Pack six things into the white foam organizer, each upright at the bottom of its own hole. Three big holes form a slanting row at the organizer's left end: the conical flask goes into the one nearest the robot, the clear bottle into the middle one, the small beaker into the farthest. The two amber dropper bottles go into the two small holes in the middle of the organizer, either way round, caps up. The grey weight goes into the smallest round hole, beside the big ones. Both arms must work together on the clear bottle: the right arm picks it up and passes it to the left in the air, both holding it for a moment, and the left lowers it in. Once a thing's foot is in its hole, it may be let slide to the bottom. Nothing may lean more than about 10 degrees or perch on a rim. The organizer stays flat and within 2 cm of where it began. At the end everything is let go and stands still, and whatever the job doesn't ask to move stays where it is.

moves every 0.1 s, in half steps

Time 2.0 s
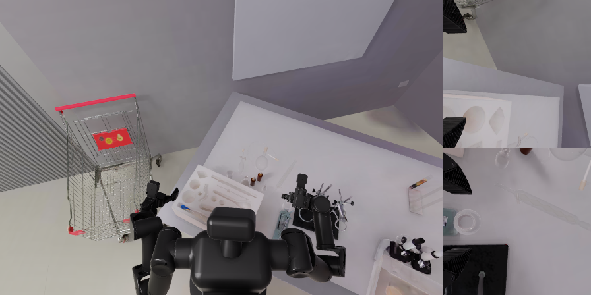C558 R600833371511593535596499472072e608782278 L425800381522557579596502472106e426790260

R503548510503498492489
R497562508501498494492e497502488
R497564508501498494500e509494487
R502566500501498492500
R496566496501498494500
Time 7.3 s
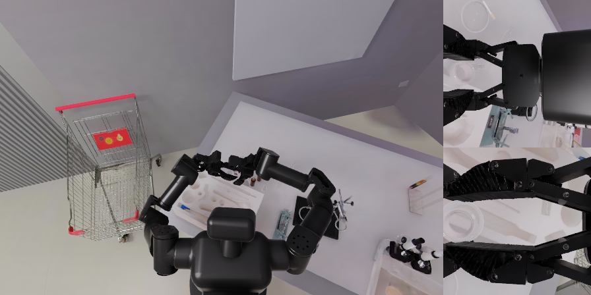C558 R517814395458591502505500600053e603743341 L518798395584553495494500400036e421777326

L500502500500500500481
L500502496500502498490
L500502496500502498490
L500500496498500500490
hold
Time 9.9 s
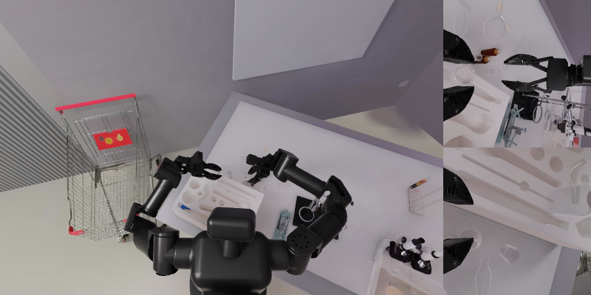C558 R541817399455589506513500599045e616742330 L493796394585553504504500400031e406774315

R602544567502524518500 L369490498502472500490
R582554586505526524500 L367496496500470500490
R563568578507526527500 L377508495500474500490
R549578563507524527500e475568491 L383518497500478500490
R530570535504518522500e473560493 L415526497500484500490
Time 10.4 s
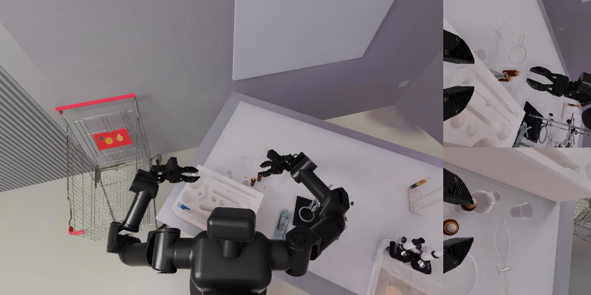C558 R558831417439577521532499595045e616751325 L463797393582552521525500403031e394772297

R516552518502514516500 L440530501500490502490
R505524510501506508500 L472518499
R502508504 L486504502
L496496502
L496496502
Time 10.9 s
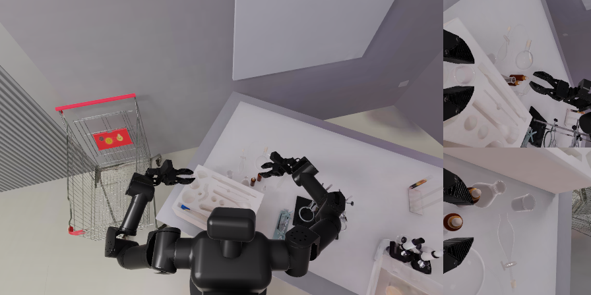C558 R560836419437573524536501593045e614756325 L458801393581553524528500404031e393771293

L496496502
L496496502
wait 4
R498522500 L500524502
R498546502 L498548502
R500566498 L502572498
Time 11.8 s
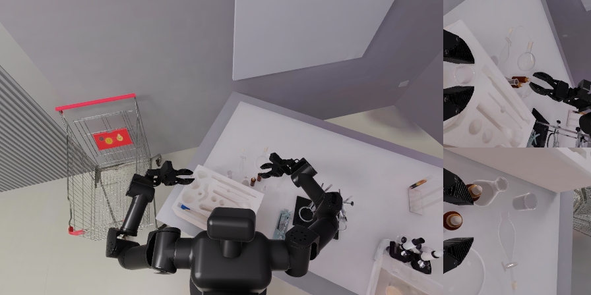C558 R559841419436573525536500593045e611758326 L457805394581553525528501404031e395773293

R502572496 L504578498
R504564496 L504578498
R504554498 L504576498
R504530500500500498474 L504568498
R502510498500500498474 L504558498
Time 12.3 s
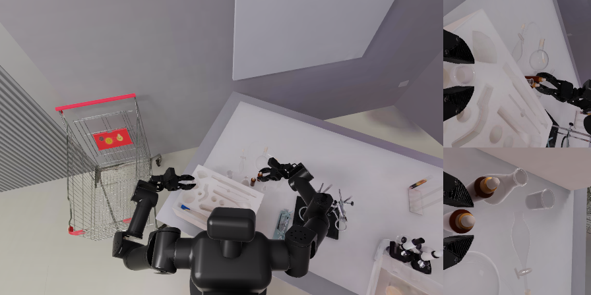C558 R559853419436573524536500593034e603764328 L457823393581553524528501404031e399777293

R502500500500500500480 L504532500498500498516
R502500500500500500489 L504510500498500498516
R502502500500500500489 L504500502500500500512
R500500500500500500489 L504502500500500500505
L502504500
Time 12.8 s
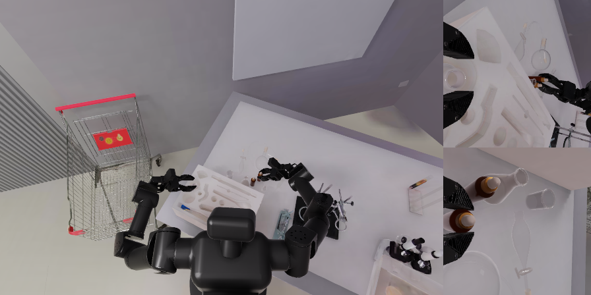C558 R559853419436573524536500593030e603763328 L458825393582553524528500404045e400778293

L502504498
L502504498
L502502500
L502502498
R500474504500498498490
R499446506500496498490
R487404509502492498490 L483488494500492500500
R477380507502488498490 L465476490500484500500
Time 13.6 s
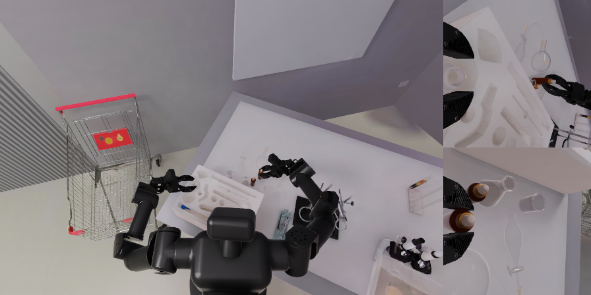C558 R558841419437575521533501594029e609758327 L456824392581553527532500405046e399778289

R455370495502486498490 L431456479500470500500
R442376482502488496490e531464493 L412444471500462500500
R420392464502488498490e523476489 L399438463500458502500
R404404454502490500490 L395434461500454502500
R399430439502492498490 L391434460500452502500
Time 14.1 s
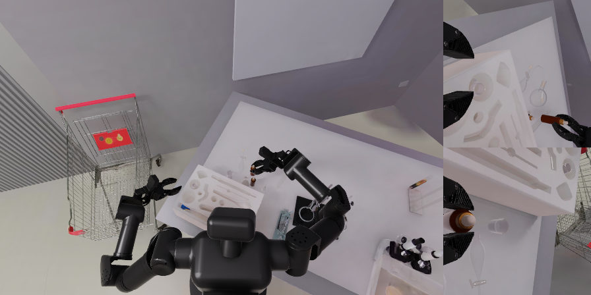C558 R541816411438577516525501597029e616750326 L434810385566553554564499423046e396773267

R392444433502492498490 L391432460500452502500
R389462426500492498490 L400438465500456502500
R387468426502494500490 L408442468502460502500
R387474422502494500490 L433456477502472502500
R387480420500492498490 L454468485502482502500
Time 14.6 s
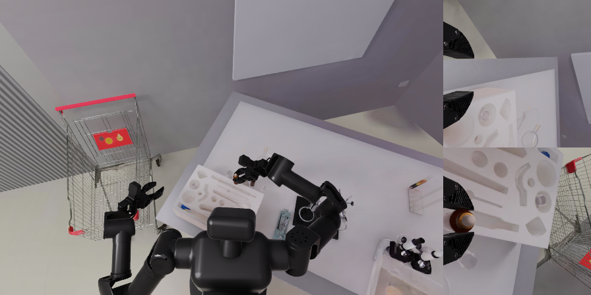C558 R514808392440579514522500598029e611752329 L413797377544553572586499448046e403773251

R387488420500490496490e433546531 L477482492502490500500
R385490422500490496490e419552533 L490492497
R387502422498490496490 L498496500
R395510427497488492490 L498498500
R424518446497490492490 L498496500
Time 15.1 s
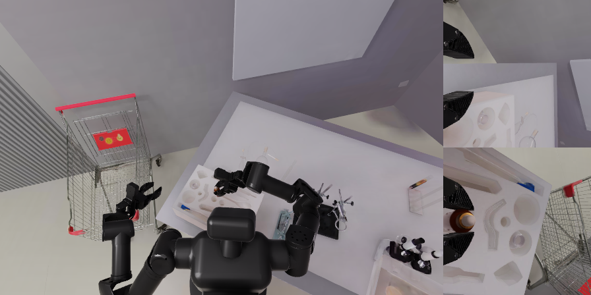C558 R488809374444582508514500599029e592762337 L411796377542553574587499451046e404773250

R448522463499490492490 L498496500
R478516486499496494490e479490514
R491504495e497488510
R501498508
R500500504
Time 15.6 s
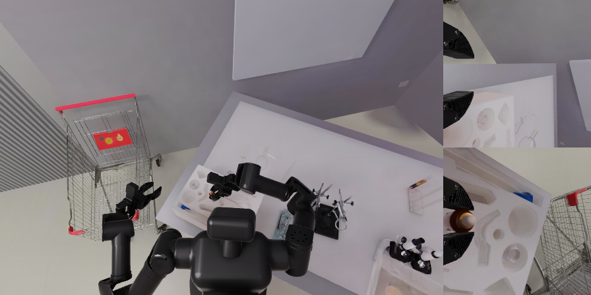C558 R483811370446584506511500599029e587762340 L411796377542552574587499451046e404773250

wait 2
R500504502
R498508504
R500510502
R500510500
R500510500e513486505
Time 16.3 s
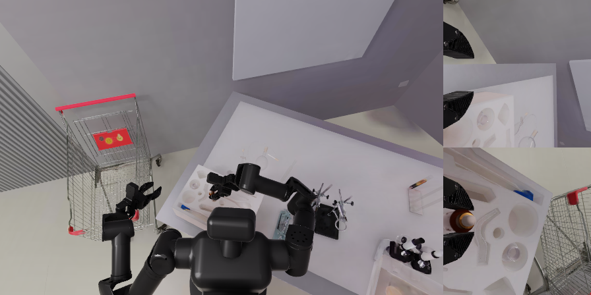C558 R483813371446584506511500599029e587761340 L411796377542552574587500451046e404773250

R502510500e513482507
R505508506
R500506502
R498506500500500502490
R498504500501500506490
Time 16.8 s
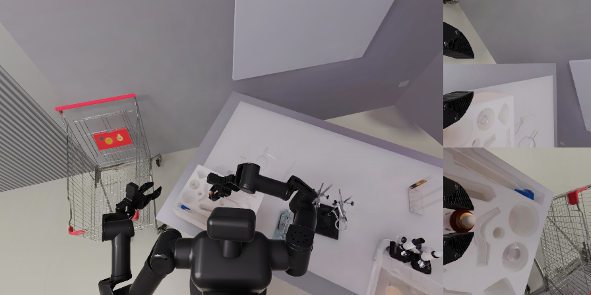C558 R483814371445583506511500599029e589760340 L411796377542552574587500451046e404773250

R504508498501500508490e525492493
R506508497501500508490e531492491
R508510499501500510490
R508512497501500512490
R508512495501500508490
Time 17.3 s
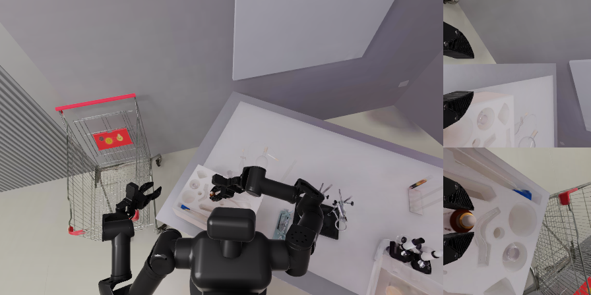C558 R484816371438578507511500599030e596760336 L411796377542552574587500451046e404773250

R506512495501500506490
R504512498501500508490
R506512497501500506490
R506514495501500506490
R504514498501500506490
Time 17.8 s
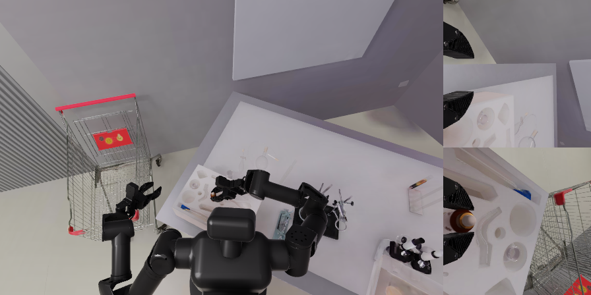C558 R485819371433574508511499599030e600761333 L411796377542552574587500451046e404773250

R506514497
R502514498
R500514498
R502514498
R500506498498500500514
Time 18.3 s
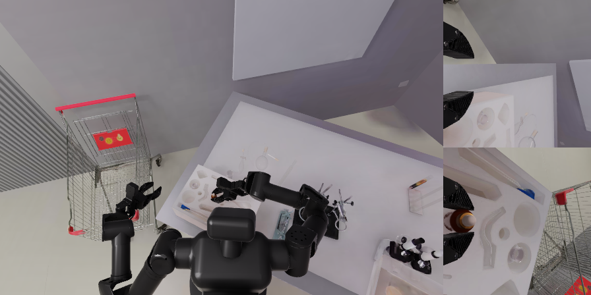C558 R485822371433573508511499599030e601762331 L411796377542552574587500451046e404773250

R500502498498500500512
R500502498500500500509
hold
hold
hold
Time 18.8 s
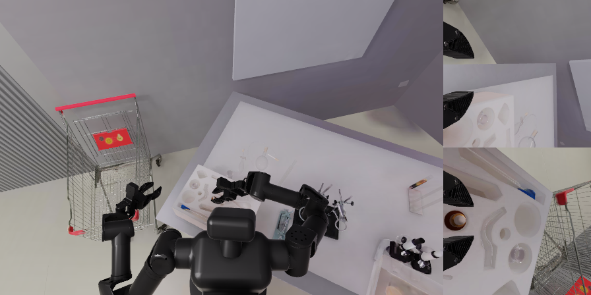C558 R485822371433573508511500599040e602762331 L411796377542552574587500451046e404773250

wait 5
R513480509500498500500
R528460519500496500500
R560458552502494500500
R584468573
R602492591502498498500
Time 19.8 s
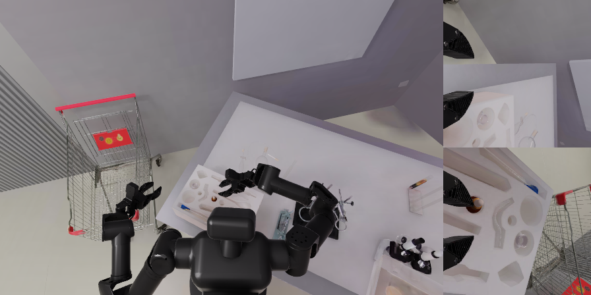C558 R498815380432573504506500600040e608755331 L411796377542552574587500451046e404773250

R602504589
R604520589500500498500
R602526589
R600542584500500500500e494512499
R599552580e482522504
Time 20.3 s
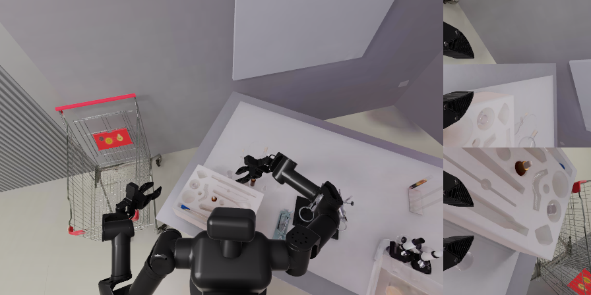C558 R523821401432573502502499600040e611752330 L411796377542552574587500451046e404773250

R581574562498500500500
R566586549
R541578528
R525562511
R510530503
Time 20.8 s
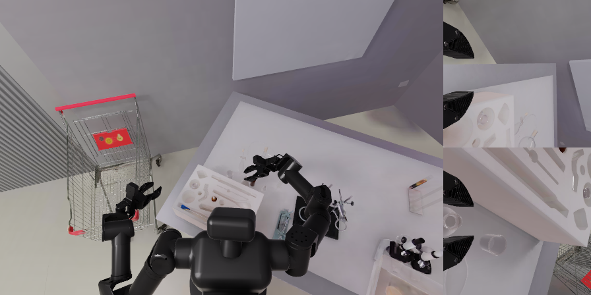C558 R534837410432573502502499600040e603759332 L411796377542552574587500451046e404773250

R504510500
hold
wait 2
R502518502
R504538502
R504548500
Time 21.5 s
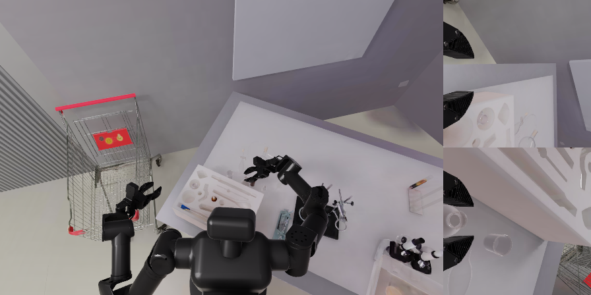C558 R535842410431573502502499600040e600761333 L411796377542552574587500451046e404773250

R504546498
R502526498498500500476
R502510498498500498476
R502500500500500500482
R500500500500500500491
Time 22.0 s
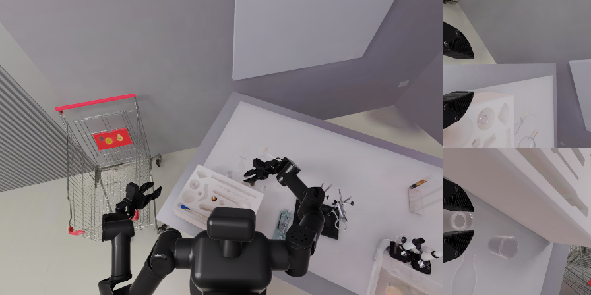C558 R535847410432573501502500600025e597762334 L411796377542552574587500451046e404773250

R502500500500500500491
R502500502500502500491
R496474504
R491450509
R480408518
R472384519
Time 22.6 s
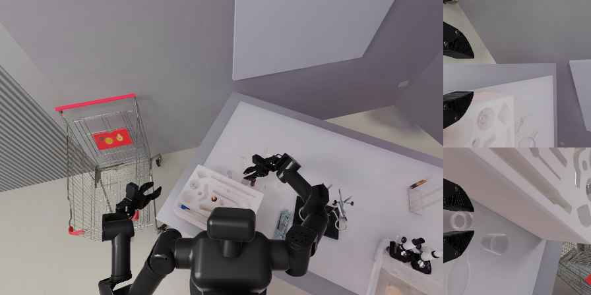C558 R533835411432573501503502600025e601758334 L411796377542552574587500451046e404773250

R460368516
R451370509
R436376499e505472511
R427382492e496478515
R409398478
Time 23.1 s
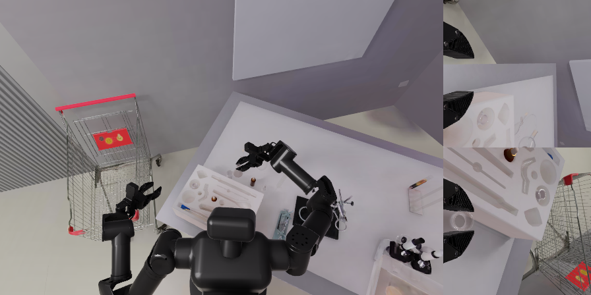C558 R519806411432573502504501600025e604750337 L411796377542552574587500451046e404773250

R398412469
R388438452
R385454444
R382474436
R382486436
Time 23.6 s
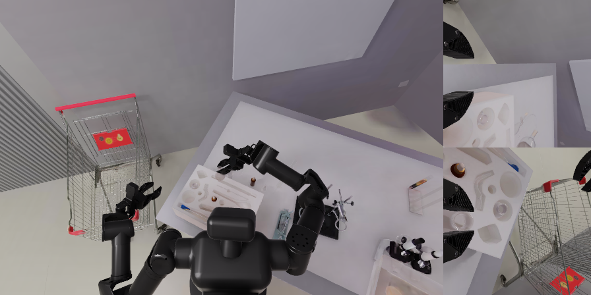C558 R491795399432573503504500600025e594750342 L411796377542552574587500451046e404773250

R384496430e427540514
R384502430e419544511
R382506428
R384510430
R390518433
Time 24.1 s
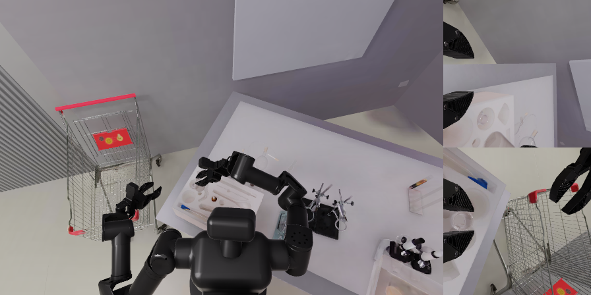C558 R462797382432573503503499600025e575759345 L411796377542552574587500451046e404773250

R397526437
R429532455
R452532469
R481520490e490496503
R493506493e501490508
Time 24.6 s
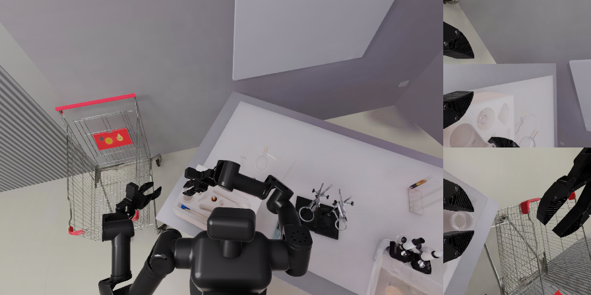C558 R448803373431573501502501600025e563763343 L411796377542552574587500451046e404773250

R503498508
R500500504
hold
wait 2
R500510502501500506490
R498522502502500514490
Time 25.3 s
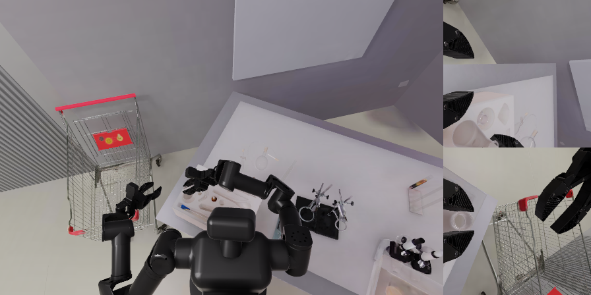C558 R447803375429570503503499600025e565763343 L411796377542552574587500451046e404773250

R502546498499500512490
R501558492499498508490
R501564494
R504568496
R504568496
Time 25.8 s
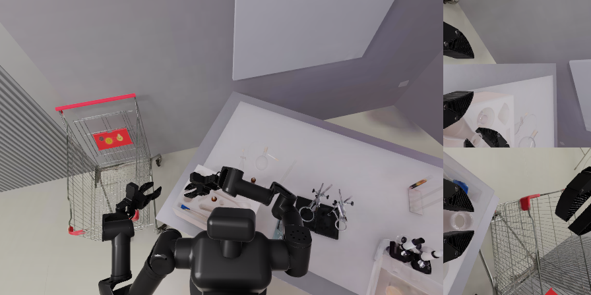C558 R447817375425566502502499600025e569770338 L411796377542552574587500451046e404773250

R504568496e505510491
R504560496e503506494
R504550498
R502526498498500500514
R500510496498500500511
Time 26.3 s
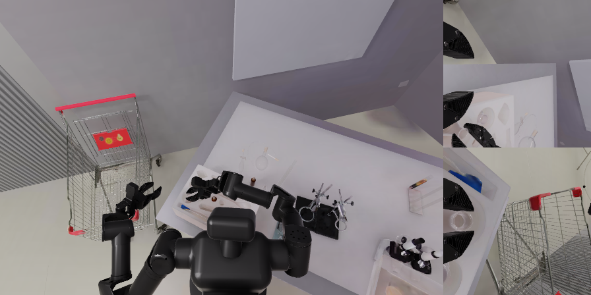C558 R448828375425566502502499600030e569772336 L411796377542552574587500451046e404773250

R498500498500500500508
hold
hold
hold
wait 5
R511478509500502498500
